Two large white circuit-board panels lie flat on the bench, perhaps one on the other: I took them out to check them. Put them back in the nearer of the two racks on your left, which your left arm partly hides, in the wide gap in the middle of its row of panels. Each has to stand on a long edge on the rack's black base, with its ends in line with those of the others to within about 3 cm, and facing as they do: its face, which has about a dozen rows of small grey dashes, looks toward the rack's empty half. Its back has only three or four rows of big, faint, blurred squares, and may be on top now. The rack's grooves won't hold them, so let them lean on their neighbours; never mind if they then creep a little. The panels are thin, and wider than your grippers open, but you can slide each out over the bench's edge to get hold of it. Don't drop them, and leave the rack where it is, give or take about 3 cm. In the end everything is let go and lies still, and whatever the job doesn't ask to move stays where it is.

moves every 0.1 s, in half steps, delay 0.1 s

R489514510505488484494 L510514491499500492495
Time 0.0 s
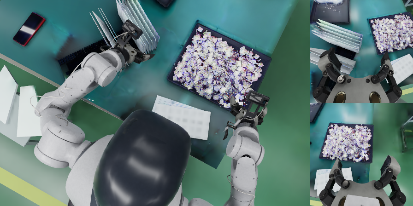C581 R592750287528560575593503463121e581758176 L490744345551562560577499436121e400755278

R476526518510476465494 L521528481500500481495
R463544516509470462489 L529558459498500467486e476534392
R463548514511470461492 L532578443496498455489e472534349
R463550510511468461488e501472432 L516594419491494452480
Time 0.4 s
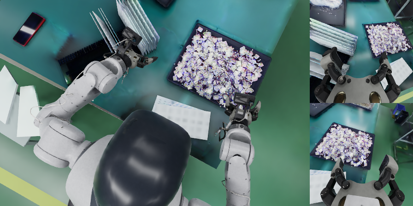C581 R588754291528545585596482478111e579757168 L496750341562549561575485436109e398759264

R464552505509466462492e509466438 L503596406488490449486
R468550500509464462489 L483586394484486451480
R470550497509464463492 L464580390481482456486
R474548492507464464488 L450566390481482460481
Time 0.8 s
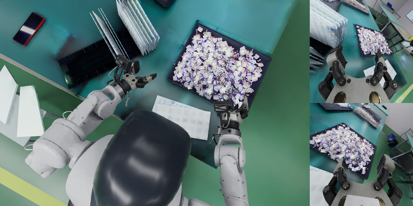C581 R581761293515529595589455499097e580751157 L496763323572525565568455442085e393757226

R474546490508462466492 L444560390479482462488
R476542485510460465489 L436550392478482465483
R479542481510460465492 L431546392474484466488
R484538476510460467489 L426544396474482466484
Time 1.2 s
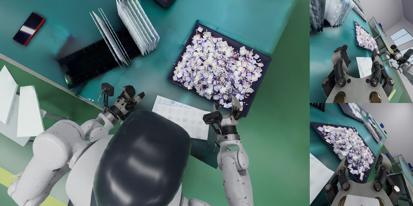C581 R575767292492518598572433518083e584744152 L484771301569512571557430457063e390738201

R485536473510460467492 L423544399474482466489
R488534468509458468489 L423548403472482465491
R489530466509458470492 L421550406470482466500
R495526464511458469490 L423560411468482466500
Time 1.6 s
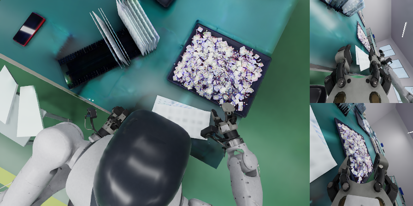C581 R570774285462514591543415531068e589738153 L467779280561506579535409480047e387722193

R494524462511458469493 L425570417466480465500
R498524461511458469495 L434572433469480468500
R497524459511458469500 L446570444472480473500e482518523
R499524456512458471500 L462552462481486481500e479522528
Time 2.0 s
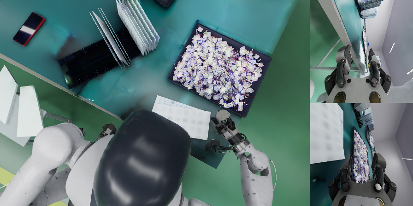C581 R567779276437518576512406532061e592737156 L452793266549510586512401504047e386719193

R499522456512456471500 L480538471487492487500
R501524458510456474500 L490518489494496494500
R499524458511456475500 L499506496e485508518
R499528458511454475500 Le480508523
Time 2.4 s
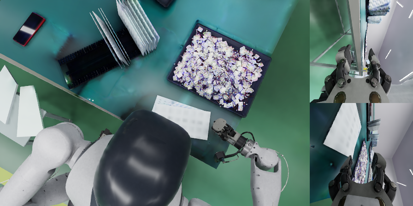C581 R566783267421526556486404526061e593738161 L449797263547512588507401511047e384721195

R497528459511454475500 L504500501
R500530479508472485500
R501532496503490495500e505502523
R498528501e507496515 Le483508520
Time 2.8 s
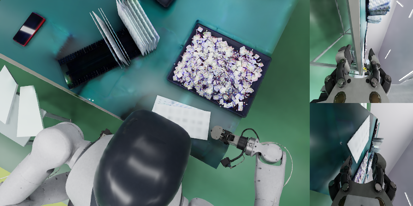C581 R566790260413535536468406514061e594740167 L449797262548512587506401510047e381722198

R503520501 Le481510525
R505514503 L504498499
R501516502
R499514498
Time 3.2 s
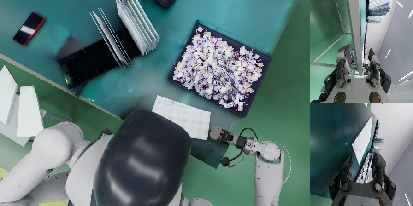C581 R566793261413534535468406513058e595740169 L449797263547512587506401510047e379723201

R499514496e505492503 Le490506516
R499512496e505492503 Le490506514
R500512494
R500512494
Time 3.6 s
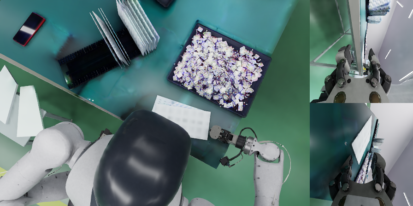C581 R566793261413534536469406512058e595739170 L449797263547512587506401511047e379723202

R502512493
R502512493
R500512494
R500512494
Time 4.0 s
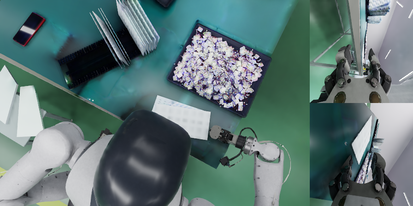C581 R566793261413534536469406512058e595739169 L449797263547512587506401511047e378724202

R502512493
R502512493
R500512494
R500512494
R500506494
R501500496
R503494495
R501490497
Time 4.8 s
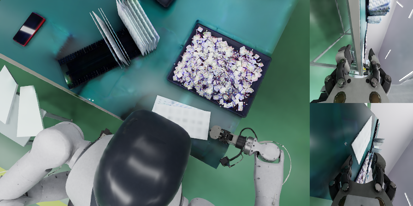C581 R566793261413535535468406514059e596739169 L449797263547512587506401511047e378724202

R499494498e511482501
R500500500e509484503
R504504499
hold
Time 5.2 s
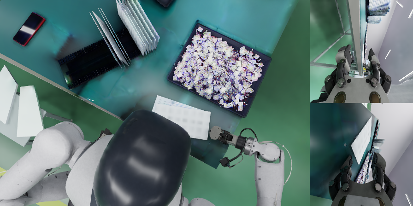C581 R565792260413535535468406514060e597737169 L449797263547512587506401511047e378724202

hold
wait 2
R492500502
R487500504
R477500505
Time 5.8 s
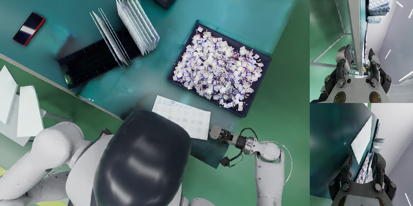C581 R565792261413535536468406514060e597737169 L449797263547512587506401511047e378724202

R469502508
R459502511
R454500513
R447500513e502500506
